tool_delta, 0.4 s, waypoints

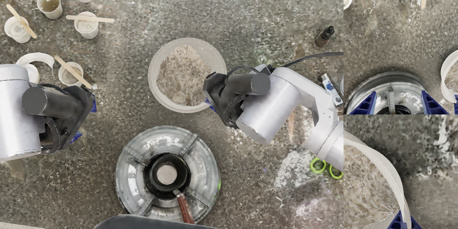R 83 991 288, -25 91 33, 55 42 -72, 3. L -166 861 211, 14 97 22, 54 -26 80, 51. Camera 1048, 0 97 25, 100 0 0

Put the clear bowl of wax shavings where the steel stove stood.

R500506508499500500538 L500500500500500500501
